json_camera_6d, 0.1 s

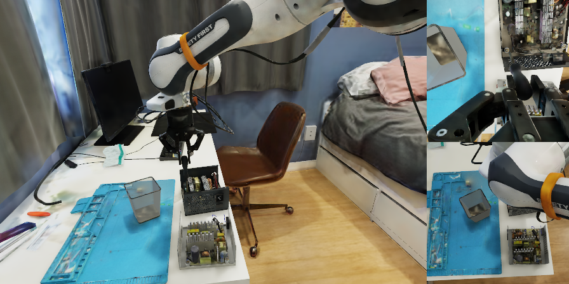R -89 54 737, 5 93 36, 99 -9 10, 20. Camera 535, -2 -92 -40
{"arm": {"position": [-0.089, 0.054, 0.737], "rotation": [-0.124, -0.354, 0.927, 0.991, -0.093, 0.097], "gripper": 0.020}}

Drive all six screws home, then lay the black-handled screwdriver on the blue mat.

{"arm": {"position": [-0.089, 0.066, 0.740], "rotation": [-0.065, -0.361, 0.930, 0.997, -0.054, 0.049], "gripper": 0.000}}
